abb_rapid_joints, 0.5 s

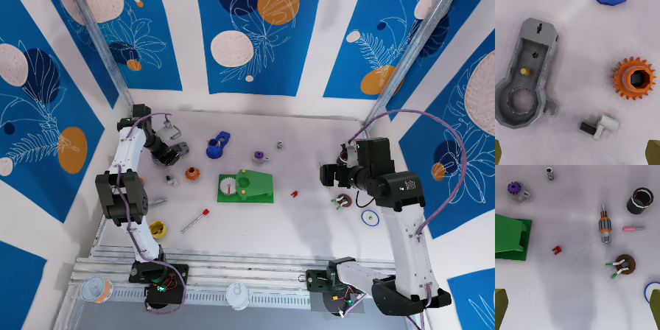R joints 14 66 96 -81 5 6, 245 -265 346, 63 7 -78, 11 -99 0, 93. L joints 10 107 98 -63 14 48, 421 340 165, 32 -18 -93, -64 -76 -7, 93. Camera -165 18 991, 55 0 -84, 4 -100 3
T_ROB_R: MoveAbsJ [14.0,65.6,96.0,-81.0,5.0,6.2], vmax, fine, tool0;
T_ROB_R: g_MoveTo 93.0;
T_ROB_L: MoveAbsJ [10.0,106.8,97.6,-63.3,14.0,48.3], vmax, fine, tool0;
T_ROB_L: g_MoveTo 93.0;

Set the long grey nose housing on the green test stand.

T_ROB_R: MoveAbsJ [14.0,65.6,96.0,-80.8,5.0,6.2], vmax, fine, tool0;
T_ROB_L: MoveAbsJ [11.7,130.0,120.7,-72.5,15.6,63.6], vmax, fine, tool0;
